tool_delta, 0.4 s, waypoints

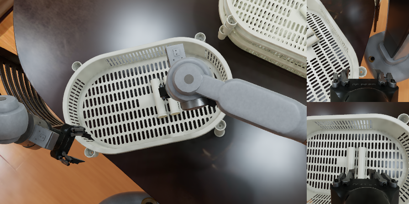R 55 1040 277, -5 98 18, 97 0 23, 36. L -182 1071 117, 48 87 -12, -39 9 -92, 62. Camera 1194, 0 97 23, 100 0 0

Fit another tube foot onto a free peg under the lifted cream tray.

R499495527489488503501 L500500500500500500501
